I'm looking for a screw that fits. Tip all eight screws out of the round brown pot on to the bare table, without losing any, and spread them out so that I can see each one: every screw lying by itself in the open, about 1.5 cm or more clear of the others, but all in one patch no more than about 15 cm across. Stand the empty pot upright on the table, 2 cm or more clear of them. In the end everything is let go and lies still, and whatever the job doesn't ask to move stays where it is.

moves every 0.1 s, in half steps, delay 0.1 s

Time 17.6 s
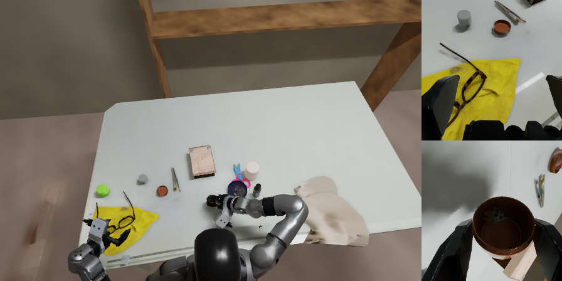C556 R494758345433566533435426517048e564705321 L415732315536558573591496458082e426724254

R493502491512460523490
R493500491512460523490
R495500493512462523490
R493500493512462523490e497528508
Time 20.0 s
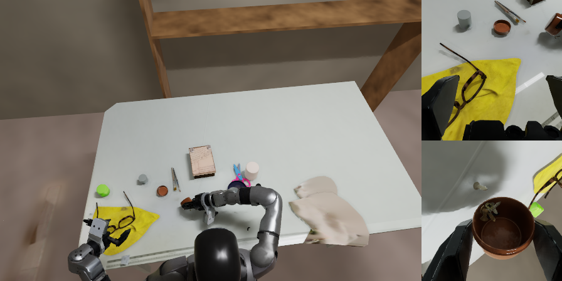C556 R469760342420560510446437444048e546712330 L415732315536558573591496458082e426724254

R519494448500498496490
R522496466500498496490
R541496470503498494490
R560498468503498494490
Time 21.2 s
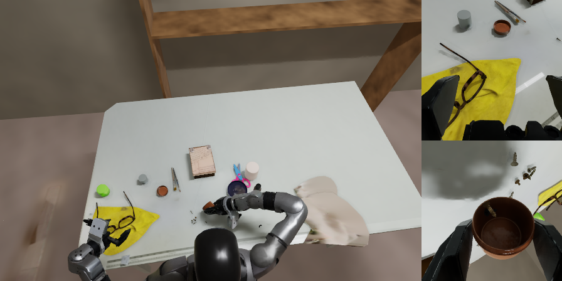C556 R490758339426567509445447435048e563707322 L415732315536558573591496458082e426724254

R497500554513490491490
R500500542519484490490
R484498535523478492490e472504515
R475498530525478494490e470508517
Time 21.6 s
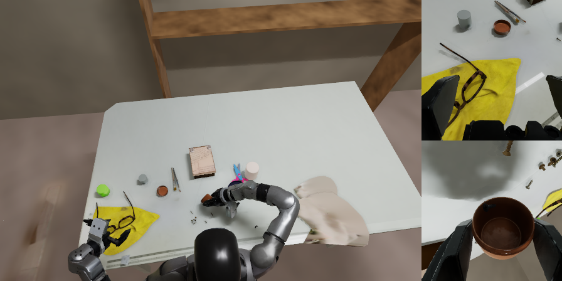C556 R489759347429570508449456426048e557706325 L415732315536558573591496458082e426724254

R474494521518486498490
R476492520516488500490
R478492518514490499490
R476492516514488499490
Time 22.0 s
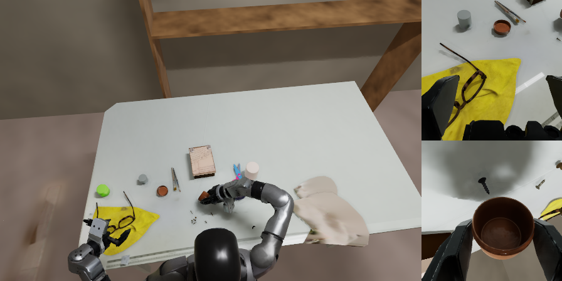C556 R486760350430571507456465417048e553707328 L415732315536558573591496458082e426724254

R480490516512490501490
R485490513510494501490
R487492509514492505490
R486492503517488508490
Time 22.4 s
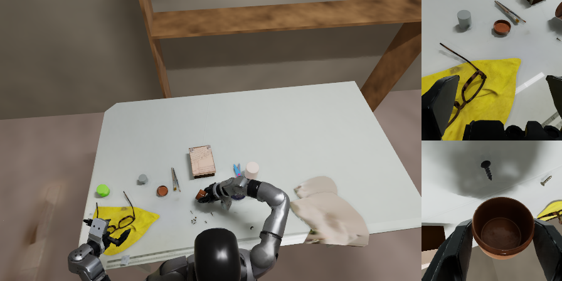C556 R483760351430571508461471412048e550707329 L415732315536558573591496458082e426724254

R482492498519484510490
R484492498519486514490
R488492501518488518490
R490492499513492515490
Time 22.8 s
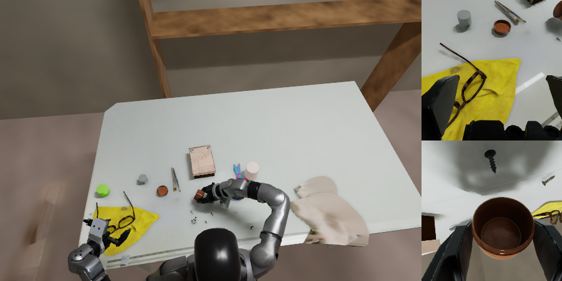C556 R481759351425566509470478407048e551709329 L415732315536558573591496458082e426724254

R492490501507496509490
R494492501
R496494502
R496494502
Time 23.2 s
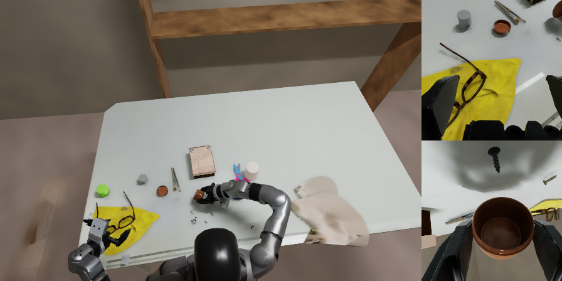C556 R480759351422562509474481405048e552710328 L415732315536558573591496458082e426724254

R496494502
R496496500
R498496500
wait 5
R525492487489508509490
R551484473478514516490
R547486475480512516490
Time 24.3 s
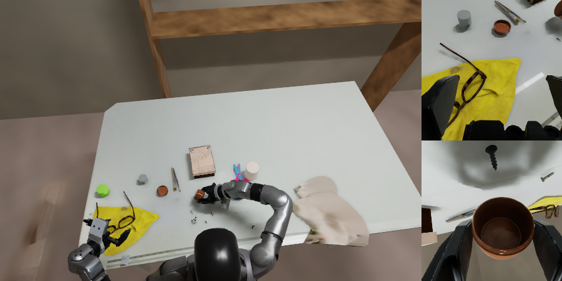C556 R483758351421560510471478407048e554710327 L415732315536558573591496458082e426724254

R542486464478510518490
R550484461474514519490
R547486471478514516490
R542484462476510518490
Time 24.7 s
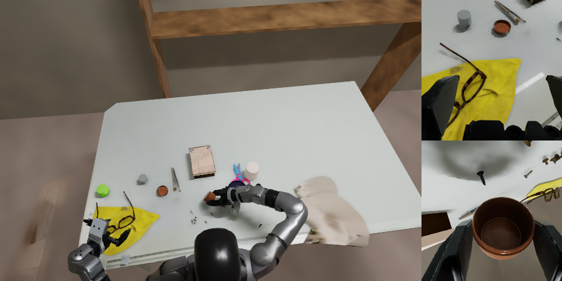C556 R492755347417554511465465413048e564710321 L415732315536558573591496458082e426724254

R550484461474512519490
R547488469476512516490
R518496478448524513490
R499504486418538514490
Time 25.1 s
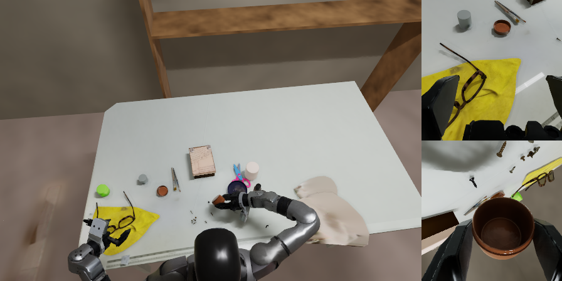C556 R500752342412546512462449423048e572708313 L415732315536558573591496458082e426724254

R503508492392552513490
R503506494386556515490
R501504494386556515490e504520498
R501504494384556516490e506524497
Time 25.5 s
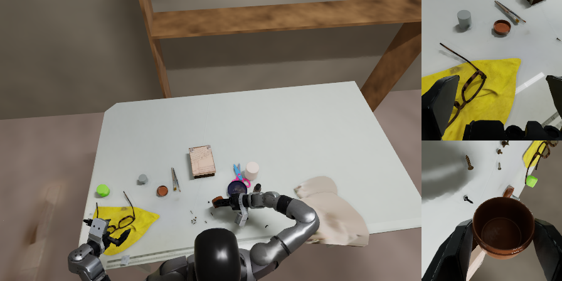C556 R500752341412546512452415476048e572708313 L415732315536558573591496458082e426724254

R499496494388556519490
R496490498390556519490
R498500496386556517490
R501504494384558516490
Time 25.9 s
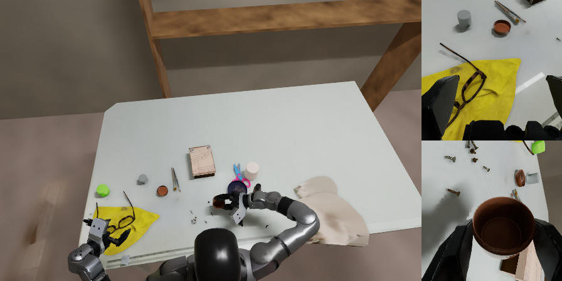C556 R500751342412546512464419547048e573711312 L415732315536558573591496458082e426724254

R500504496384558514490
R503504494386558515490e509508489
R526518483410544511490e519512474
R549526471437530510490
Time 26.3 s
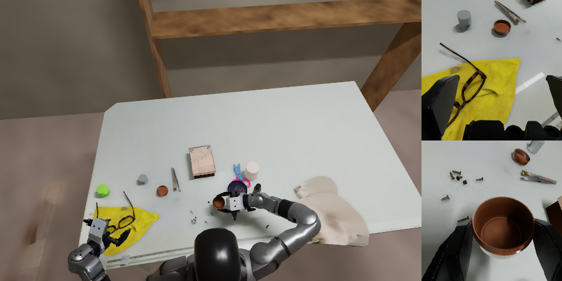C556 R501752342412547512494465594048e574711311 L415732315536558573591496458082e426724254

R545520472467516507490
R539520472475512508490
R537522470475510506490
R539522472475510506490
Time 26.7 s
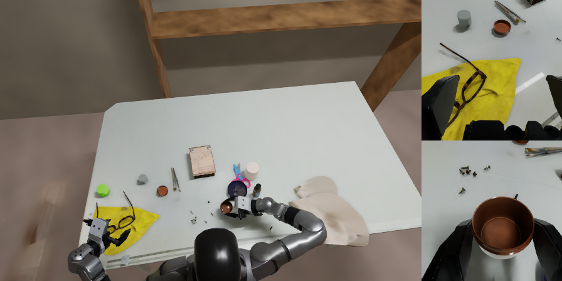C556 R509756338412547512507488599048e577711305 L415732315536558573591496458082e426724254

R534520477479508504490
R524514484486506503490
R513518489492504501490
R505522492
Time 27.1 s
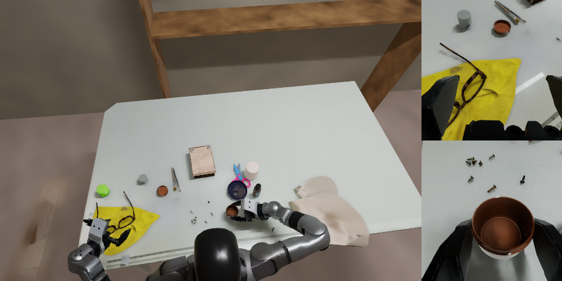C556 R514758335412546512511497599048e579711302 L415732315536558573591496458082e426724254

R503526492
R503524494
R503522494
R503518494
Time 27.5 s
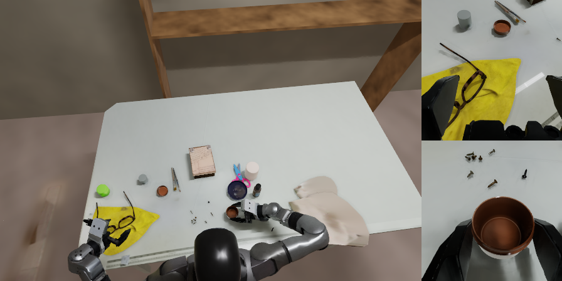C556 R514761335412546512512498599048e579712303 L415732315536558573591496458082e426724254

R505516492
R503518492
R503518492
R503514492
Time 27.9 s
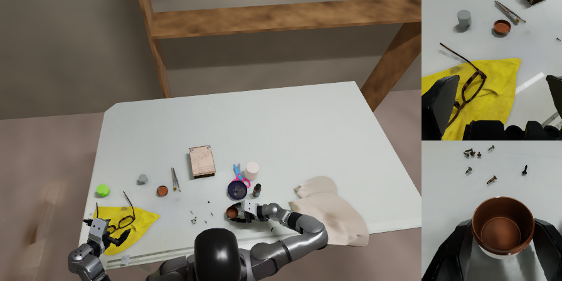C556 R514763335412546512512498599048e578714303 L415732315536558573591496458082e426724254

R503510492
R503508492
R503508490
R503508490
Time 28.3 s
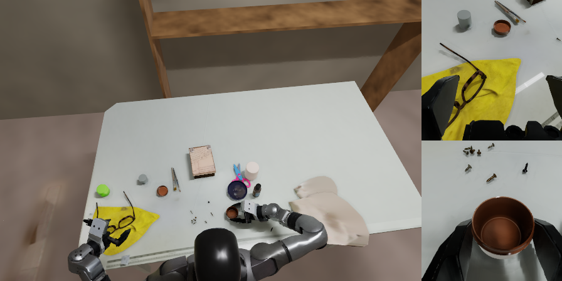C556 R514764335412546512512497599048e578714304 L415732315536558573591496458082e426724254

R503508492
R503506494
R502506496
R502506496
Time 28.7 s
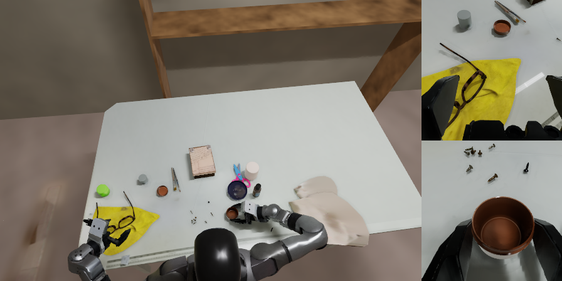C556 R514764335412545512513498599048e578714303 L415732315536558573591496458082e426724254

R502504498
R502504498
R502504498
R500504498
R500504498
hold
R500502498500500500519
R500502498500500500519
R498496502502500502513
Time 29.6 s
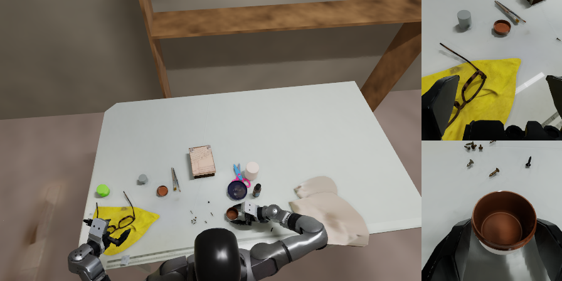C556 R515766334413548511513500599058e578714303 L415732315536558573591496458082e426724254

R493486507504500504500
R495488508
R495490506
R498494502
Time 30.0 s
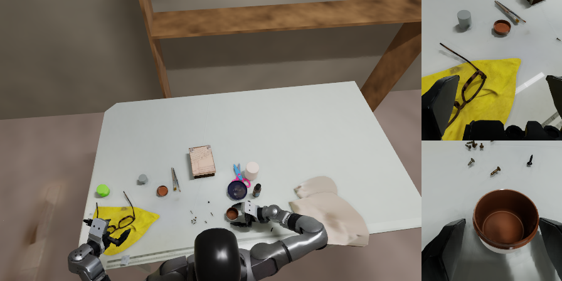C556 R515765334412547511512500599065e578714303 L415732315536558573591496458082e426724254

R498474502
R500454502
R500442498501490486500
R501442494501480474500
